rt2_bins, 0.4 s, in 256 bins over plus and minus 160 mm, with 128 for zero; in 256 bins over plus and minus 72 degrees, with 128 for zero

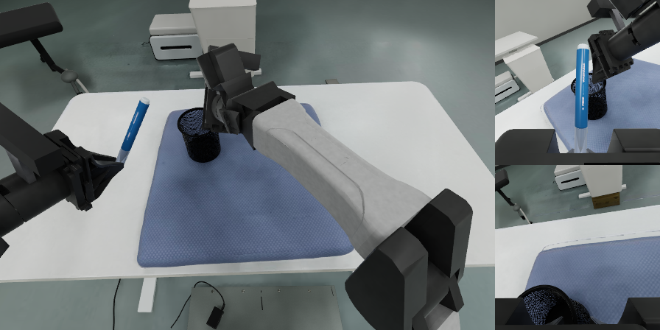R 527 100 87, 77 30 -57, 15 -94 -29, 30. L 364 255 150, 85 -45 -28, -52 -82 -24, 12. Camera 114 15 487, 60 3 -80, 1 -100 -2

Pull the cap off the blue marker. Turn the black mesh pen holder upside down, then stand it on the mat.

0 109 127 169 134 126 131 153 128 128 128 128 128 128 255
